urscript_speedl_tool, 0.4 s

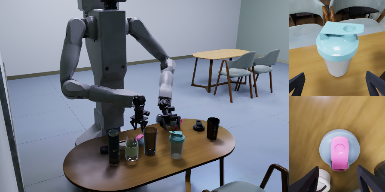R -36 832 1619, -1 100 2, 84 1 -54, 55. L 181 783 1539, 21 42 -89, -98 1 -22, 88. Base. Head 0 64. Camera 932, 0 34 94, 100 0 0

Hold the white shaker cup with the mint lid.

speedl(in_tool([-0.005, 0.003, -0.004, -0.01, 0.00, 0.00]), a=5) # right
rq_move(95) # right
speedl(in_tool([0.000, 0.000, 0.000, -0.01, -0.01, 0.00]), a=5) # left
rq_move(1) # left
set_base([0.000, 0.000, 0.000])
set_head([0.00, 0.00])
